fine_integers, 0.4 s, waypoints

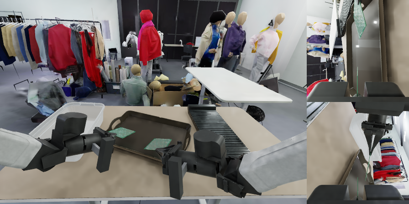R 347 -23 94, 44 86 -27, 41 8 91, 1. L 422 154 100, 61 -68 -40, -38 18 -91, 1. Camera -16 17 477, 89 -4 -46, -3 -100 3
34664,-2328,9370,9526,22487,18403,106,42236,15432,9976,-10383,21598,-15072,92

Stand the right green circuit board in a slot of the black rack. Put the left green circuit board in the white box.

34747,-2211,10247,9420,22309,18650,0,42234,15434,10271,-10325,21583,-15094,0
